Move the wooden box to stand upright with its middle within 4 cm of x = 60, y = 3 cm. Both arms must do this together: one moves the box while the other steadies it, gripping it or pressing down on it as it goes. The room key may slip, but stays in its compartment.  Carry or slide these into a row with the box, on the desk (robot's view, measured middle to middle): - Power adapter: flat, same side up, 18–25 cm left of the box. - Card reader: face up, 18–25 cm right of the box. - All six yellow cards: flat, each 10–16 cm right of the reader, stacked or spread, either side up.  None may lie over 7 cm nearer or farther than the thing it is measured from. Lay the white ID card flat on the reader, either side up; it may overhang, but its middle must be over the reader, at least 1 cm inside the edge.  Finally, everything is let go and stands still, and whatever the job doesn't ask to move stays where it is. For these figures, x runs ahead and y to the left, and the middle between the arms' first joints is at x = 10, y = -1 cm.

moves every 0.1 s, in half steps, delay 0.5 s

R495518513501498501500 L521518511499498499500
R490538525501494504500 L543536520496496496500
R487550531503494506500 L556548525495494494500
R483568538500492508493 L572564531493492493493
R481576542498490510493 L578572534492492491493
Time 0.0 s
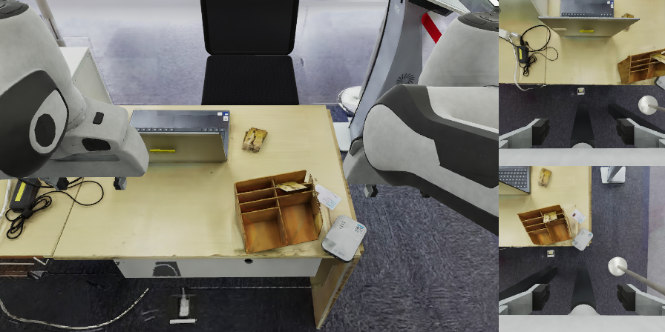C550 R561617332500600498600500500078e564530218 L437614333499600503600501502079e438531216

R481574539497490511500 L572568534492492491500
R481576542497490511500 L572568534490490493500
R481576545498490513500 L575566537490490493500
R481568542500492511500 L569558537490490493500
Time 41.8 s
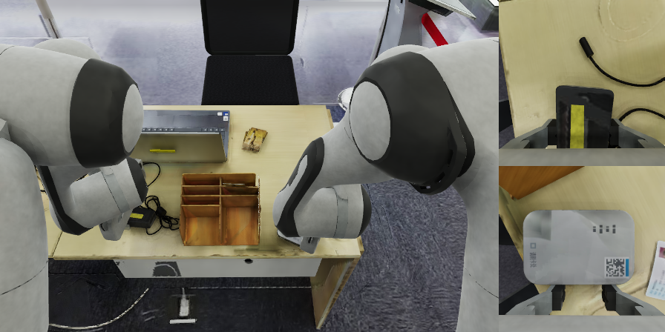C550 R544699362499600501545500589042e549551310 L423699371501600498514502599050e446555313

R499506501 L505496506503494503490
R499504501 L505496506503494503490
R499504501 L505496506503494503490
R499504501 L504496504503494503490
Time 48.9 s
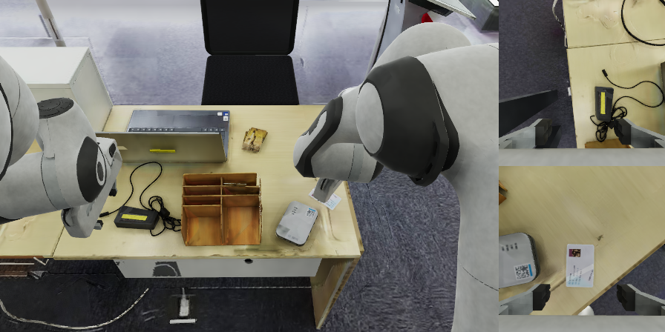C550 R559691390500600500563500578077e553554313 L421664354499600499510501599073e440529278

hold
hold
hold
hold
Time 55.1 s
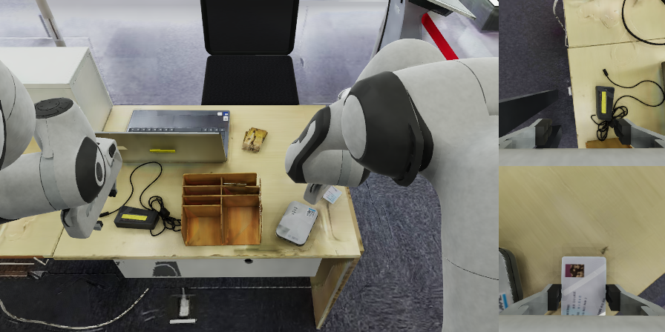C550 R554697394499600501564500577050e552560318 L421664354499600499510501599073e440528277

R453488416497474497500
R455486419500472497500
R457484420500470497500
R467482432501474499500
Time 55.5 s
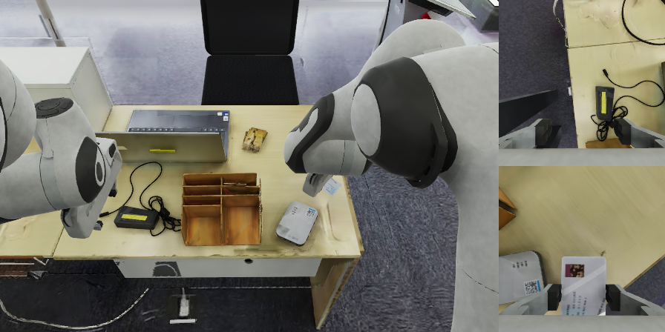C550 R550688392499600501561500579050e551553312 L421664354499600499510501599073e440528277

R461484428501472499500
R456486423501468499500
R463494431500472497500
R471502437500478497500
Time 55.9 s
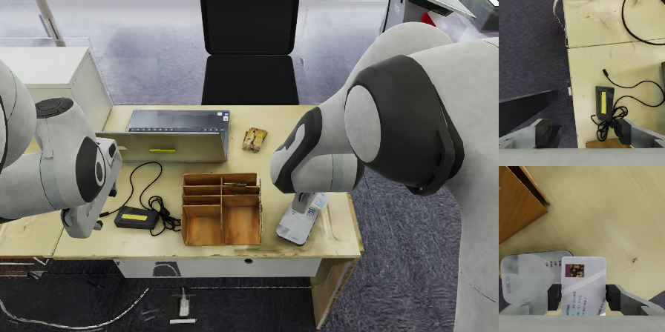C550 R541690381499600500553501585050e548550309 L421664354499600499510501599073e440528277

R488512454500484497500
R498520469500488497500
R505516479500490497500
R506514486500490497500
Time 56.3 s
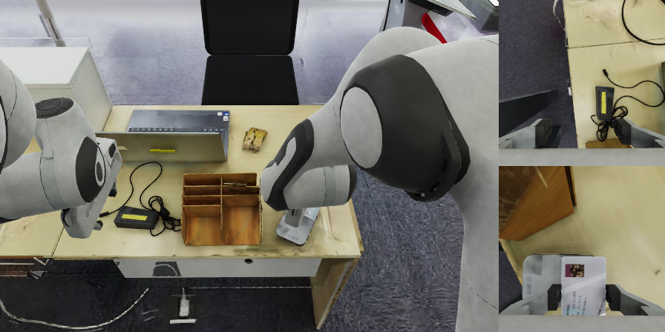C550 R534691374499600500543500590050e546549307 L421664354499600499510501599073e440528277

R505512487500490500500
R505508490500492500500
R505506490500492500500
R506506492500492500500
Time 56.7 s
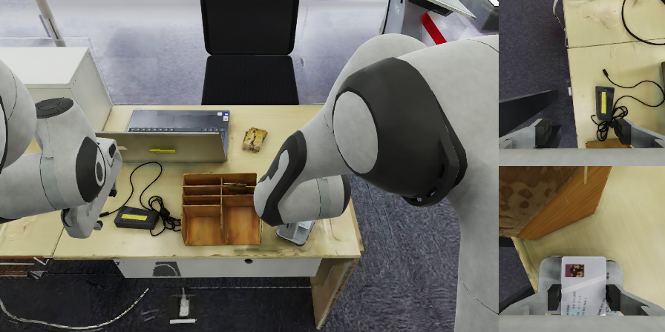C550 R531694369499600500539500592050e545549307 L421664354499600499510501599073e440528277

R506504492500492500517
R505504493500492500517
R505502493500492500511
R505502493500492500500
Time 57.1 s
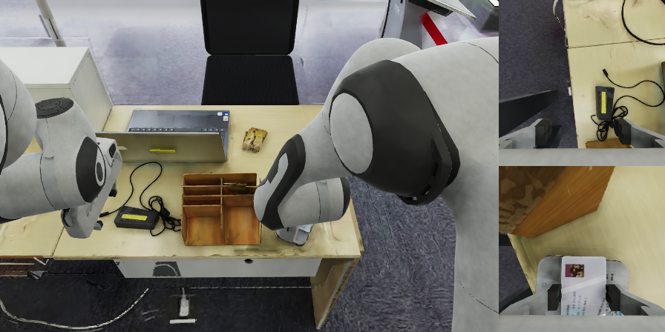C550 R531695368500600500539500592050e544550308 L421664354499600499510501599073e440528277

R505500493500492500500
R505500493500492500500
R506502492500492500500
R506502492499492499500
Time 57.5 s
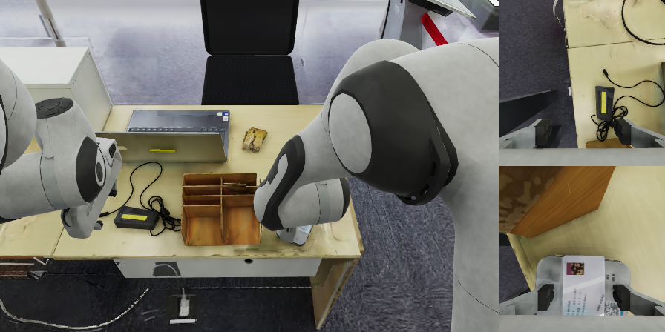C550 R531696368500600500539500592067e544550308 L421664354499600499510501599073e440528277

R506478492499492499500
R506456492499492499500
R506434495499492499500
R509412495499492499500
R518398508499494499505
R528392518499494499505
R540392534497494497508
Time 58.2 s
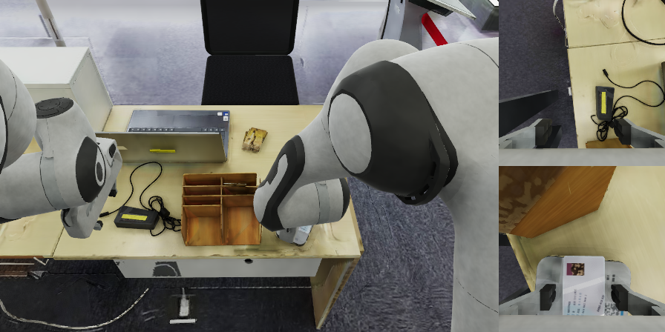C550 R531696368500600500539500592064e544550307 L421664354499600499510501599073e440528277

R548396549497494497506
R553400563497494497508
R554404570496492498505
R541432547496492498500
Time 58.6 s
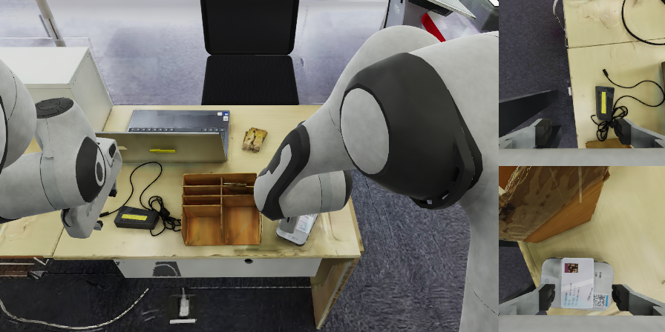C550 R531687371499600501538499592067e546546304 L421664354499600499510501599073e440528277

R527458521496492496500
R516480496496492496500
R508490485496492496500
R505492482496492496500
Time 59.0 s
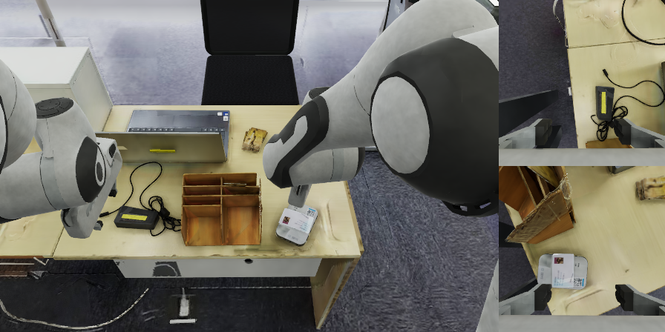C550 R536673381499600502539499592075e550541299 L421664354499600499510501599073e440528277

R505492482496492496500
R505492482496492496500
R505492482496492498500
R505492482496494498500
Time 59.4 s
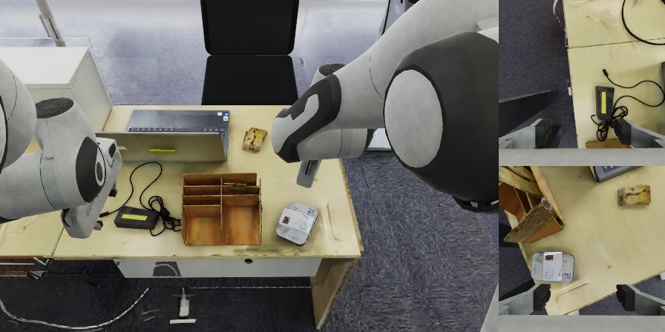C550 R539668387499600502539499592076e552540298 L421664354499600499510501599073e440528277

R505490485497494497500
R505490485497494497500
R505490485
R503490486
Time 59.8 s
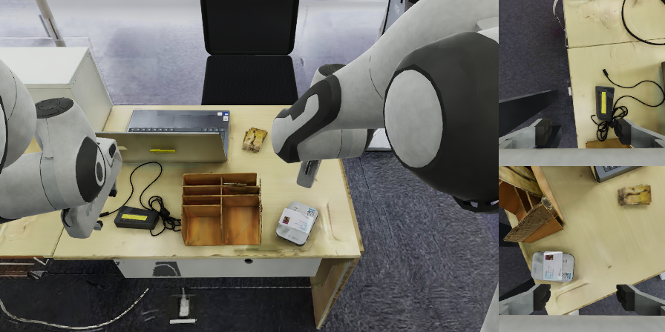C550 R539668387499600502538499592076e552540298 L421664354499600499510501599073e440528277

R505490487
R505490487
R505490487
R505490487
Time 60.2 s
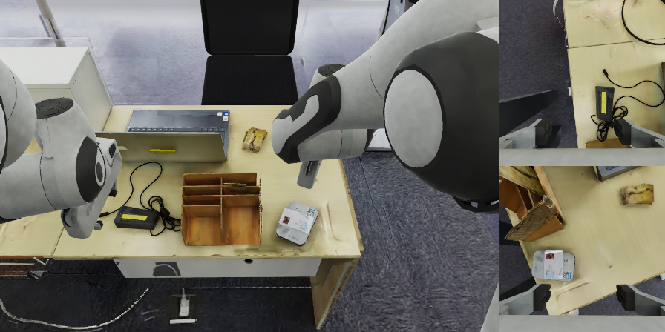C550 R540668387500600501537499593076e552540298 L421664354499600499510501599073e440528277

R505490487
R505490487
R503490489
R503490492
R503494492
R503496492
R503496492
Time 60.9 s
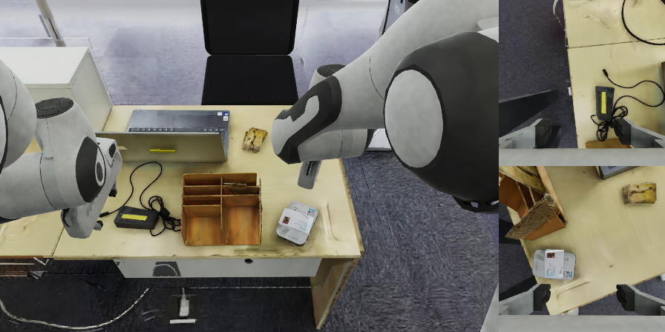C550 R540668386500600500536500593076e552540298 L421664354499600499510501599073e440528277

R503496492
R503496492
R503496492
R503496492
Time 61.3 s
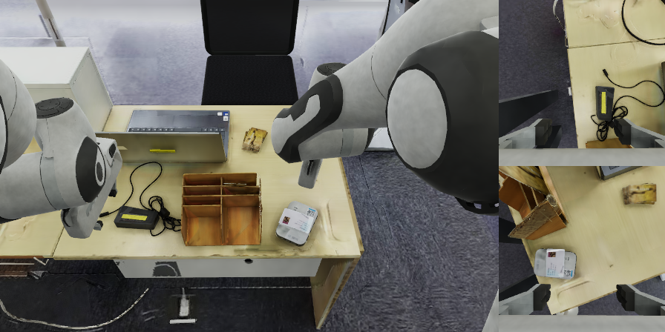C550 R540667386500600500536500593076e552540298 L421664354499600499510501599073e440528277

R503496494
R502496496
hold
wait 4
R497504508e500506508
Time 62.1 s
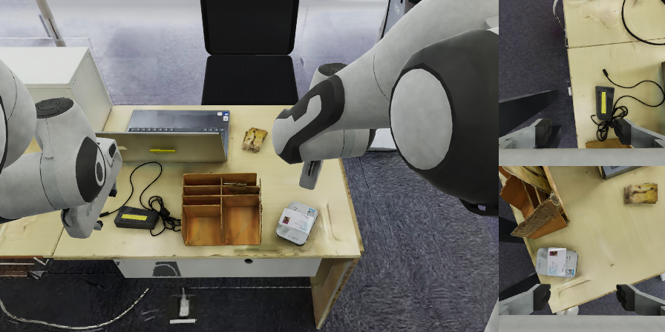C550 R540667385500600500535500594076e552539297 L421664354499600499510501599073e440528277

R486516529e500520527
R469532561e505542555
R449552598501500501500e513572588
R434576635500504506500e528606621
R427594660501510513500e545638641
R432600677502518520500e563660646
R448590686505526526500e579672636
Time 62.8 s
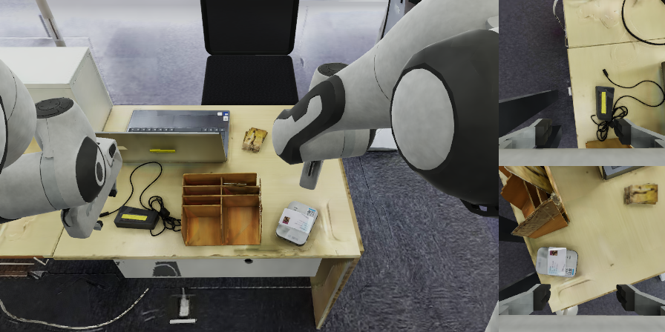C550 R540666385501600500534500594076e553540298 L421664354499600499510501599073e440528277

R471572684509534530500e590674616
R496550673510538532500e591662590
R514530648509540530500e579640566
R518520611505534526500e559608543
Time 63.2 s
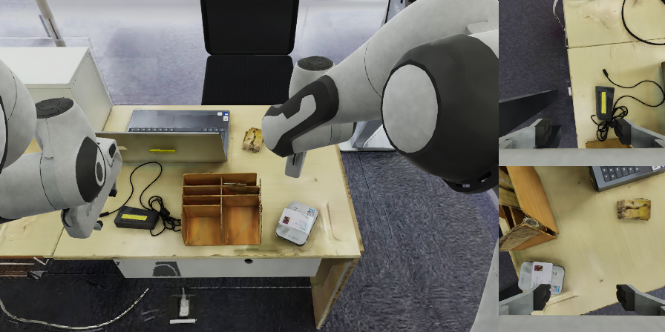C550 R531671399500600502531498595076e556548308 L421664354499600499510501599073e440528277

R508514574502524517500e534576528
R497512544501518513500
R488510525500514508500
R487510518500512508500
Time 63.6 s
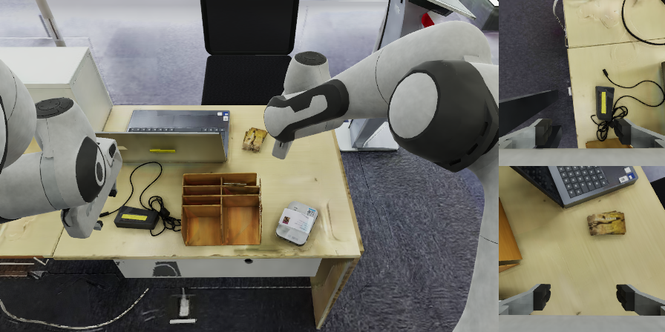C550 R528679421491599507541497591076e566567322 L421664354499600499510501599073e440528277

R491510517498510507500
R494510517498510507500
R495512515498510507500
R495512515498510507500
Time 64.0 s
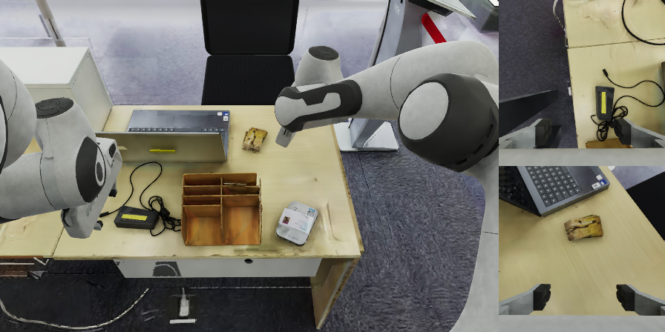C550 R531680431485598511548498588076e572575326 L421664354499600499510501599073e440528277

R495512515498510507500
R495512515498510507500
R495512515498510507500
R495512515498510507500
R498512515500508506500
R500510511500506506500
R501506507
R501502504
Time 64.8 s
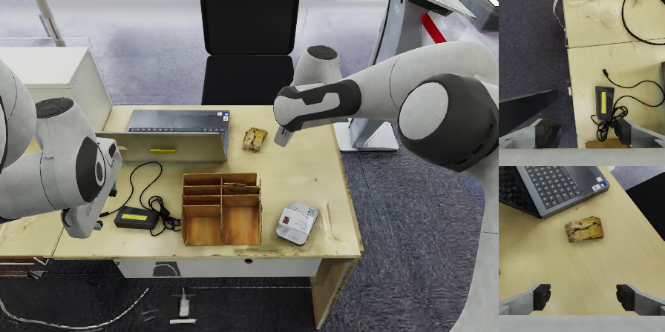C550 R530680431485598511549498587076e572576326 L421664354499600499510501599073e440528277

hold
R499496501
hold
hold
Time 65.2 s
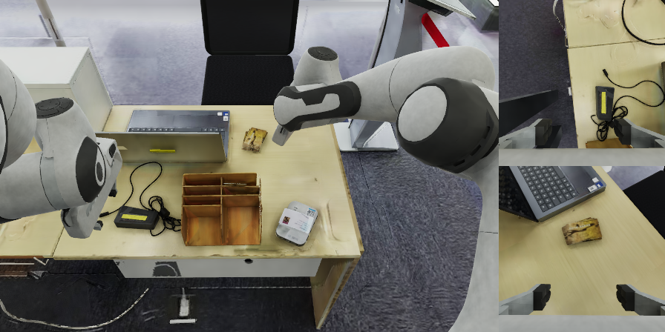C550 R529681432483598511552500586076e573578327 L421664354499600499510501599073e440528277

hold
hold
hold
hold
hold
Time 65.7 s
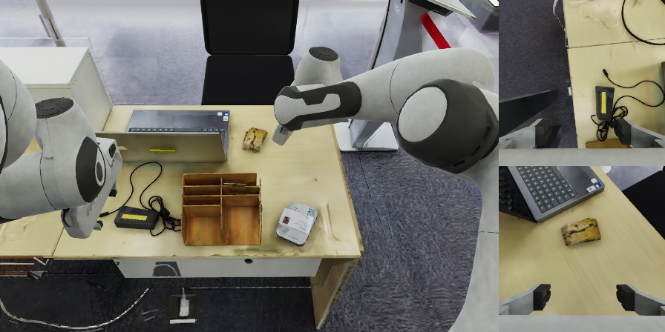C550 R529681433482598511552500585076e573579327 L421664354499600499510501599073e440528277

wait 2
R491504508501502501500e494508503
R469510531507508505500e484532512
R441520563514518512500e465566521
R410536594520528519500e442606532
R386552613527536524500e419642533
R378568615529542528500e403670527
R385574606530544530500e396680514
R403572589529542525500e400674500
R428558569526536519500e411652489
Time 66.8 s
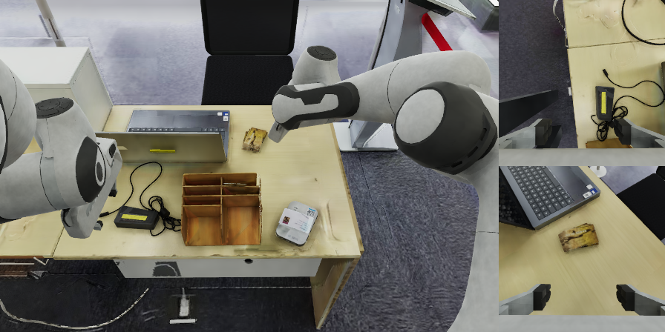C550 R526681437480597514557500582076e571583328 L421664354499600499510501599073e440528277

R453536552521526514500e431614484
R472512537517514506500e452572487
R483494526513506502500
R488482519510502499500
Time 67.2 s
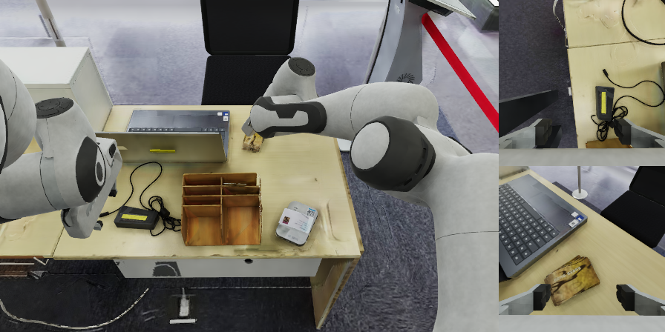C550 R509689450471591529573501569076e561601332 L421664354499600499510501599073e440528277

R485480514508502500500
R483482511507500499500
R480486508507500499500
R480488505507498499500
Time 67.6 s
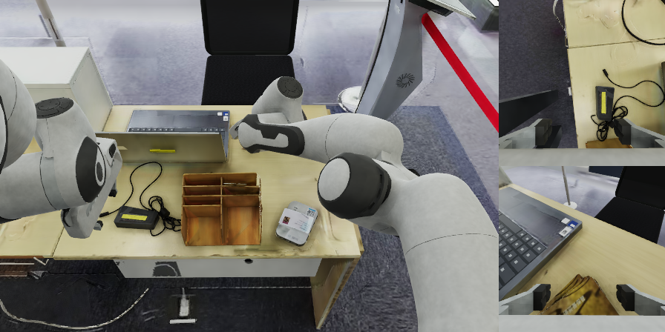C550 R503698455469587539581502559076e553617331 L421664354499600499510501599073e440528277

R480488505507498499500
R480488505507498499500
R480488505507498499500
R480488505507498499500
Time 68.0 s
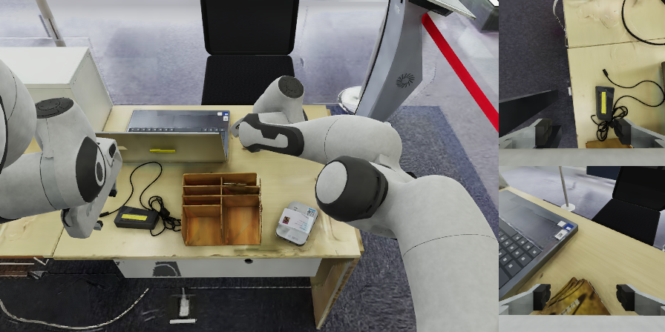C550 R504697457469586541582502558076e553618330 L421664354499600499510501599073e440528277

R480488505507498499500
R483490505
R490494504
R498496504
R503500503
R506500503
R504500502
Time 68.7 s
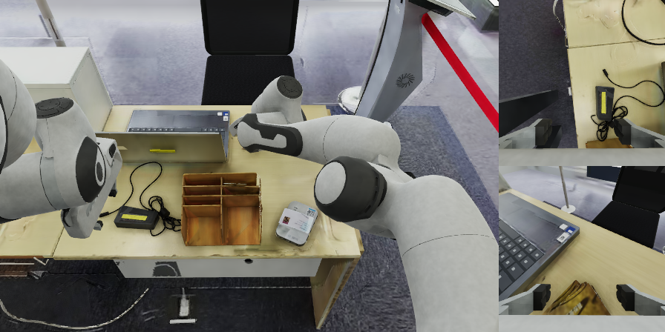C550 R502696457469585542582501558076e552618330 L421664354499600499510501599073e440528277

R504500502
hold
hold
hold
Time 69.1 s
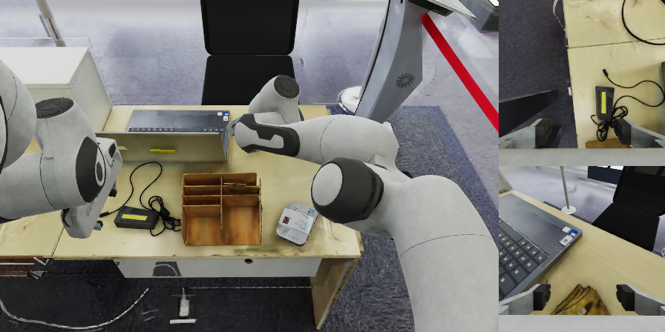C550 R501695457469585543581500558076e551618330 L421664354499600499510501599073e440528277

hold
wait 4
R497512500
R500520500
R500522500
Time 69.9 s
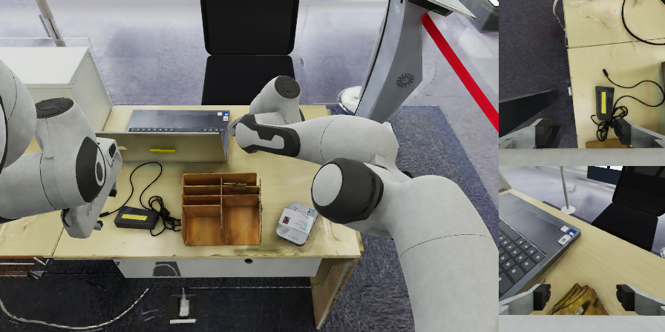C550 R501695457470585543581499558076e551619330 L421664354499600499510501599073e440528277

R500528500
R501528501
R501524501
R501522501
R501518501
R503516500
R503512500
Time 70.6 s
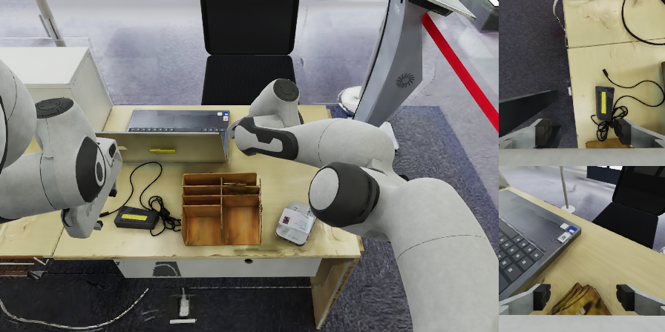C550 R501698457470585544582499558076e550621329 L421664354499600499510501599073e440528277

R504512499
R506512497
R506512497
R504510496
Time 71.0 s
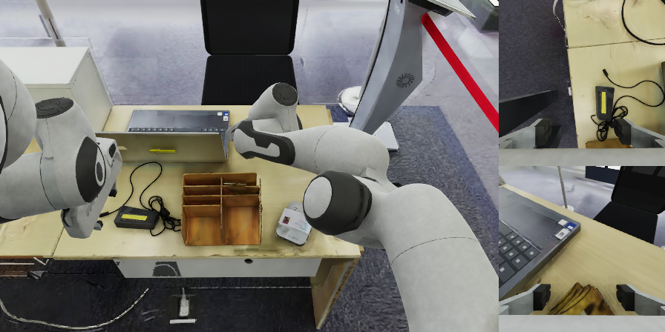C550 R501700457471585544582499557076e548625328 L421664354499600499510501599073e440528277

R503510497
R504508499e492504497
R504506499
R503504500
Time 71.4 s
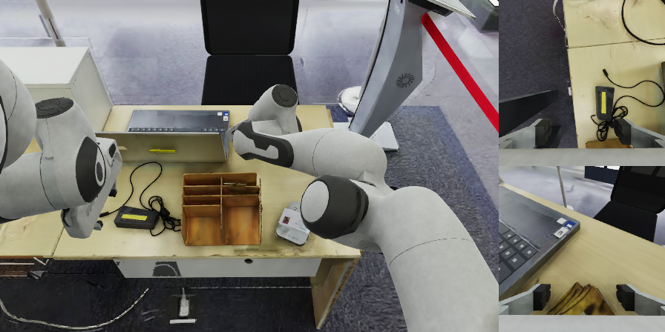C550 R501701457471585545583499556076e548627328 L421664354499600499510501599073e440528277

hold
hold
hold
R504502499
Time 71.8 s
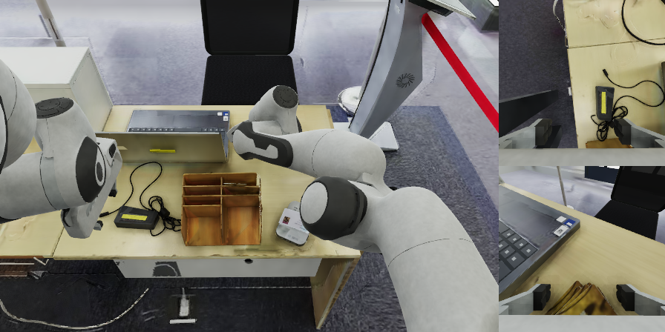C550 R501702457470585544583500556076e547627327 L421664354499600499510501599073e440528277

R506502497
R504502499
R503502497
R503502497
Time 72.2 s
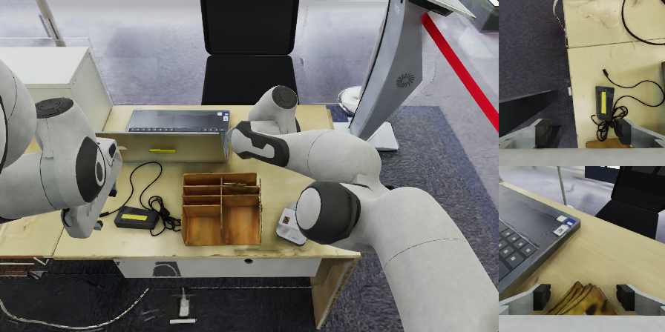C550 R501702457470585544583499556076e546628327 L421664354499600499510501599073e440528277

R503502497
R507500496497498500500
R509500495496498498500
R515500489493498498500
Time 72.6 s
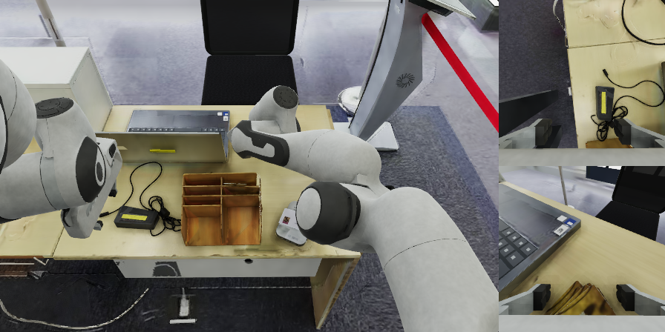C550 R501702457470585544582499557076e546627327 L421664354499600499510501599073e440528277

R519498485492498497500
R525498480490498495500
R531494474490500495500
R535494470489500497500
R535494467487502495500
R534494463487502495500
R533494462487502495500
R533494459489502497500
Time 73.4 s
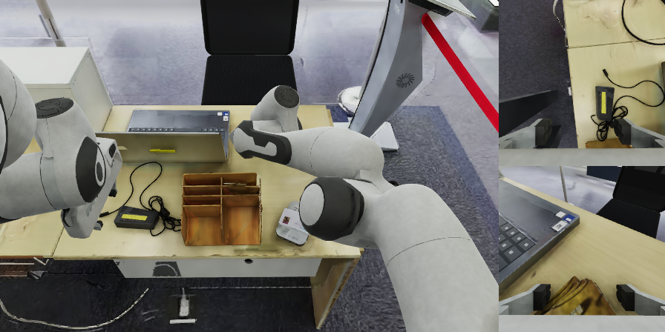C550 R503703456471586543581498558076e548625328 L421664354499600499510501599073e440528277

R533494456490502495500
R534494455490502495495
R534492455490502495495
R533492453492502497494
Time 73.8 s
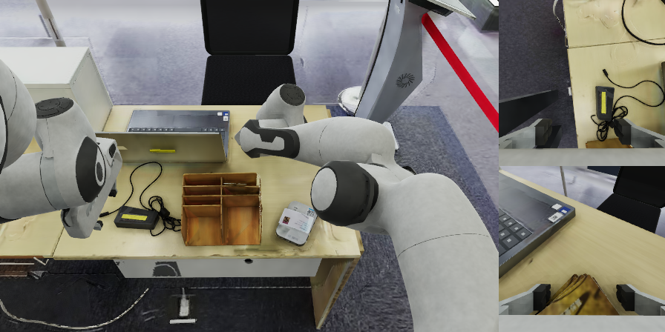C550 R508703454473588539581499559076e552617330 L421664354499600499510501599073e440528277

R535490452494502497500
R536490451496502498494
R536490448496502498494
R535490446496502498494e531428496
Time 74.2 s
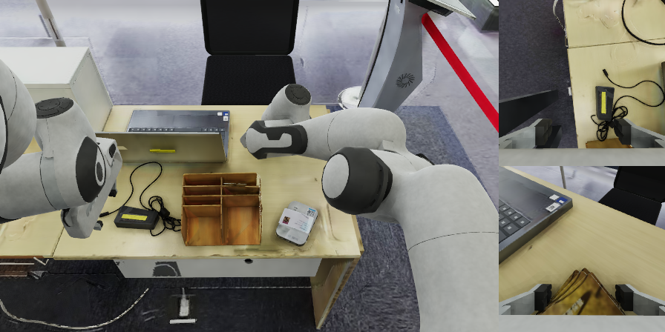C550 R512703451474590536581499559070e556610331 L421664354499600499510501599073e440528277

R536490445496500498494
R535490443496500498495
R535490441496500498507
R535488438
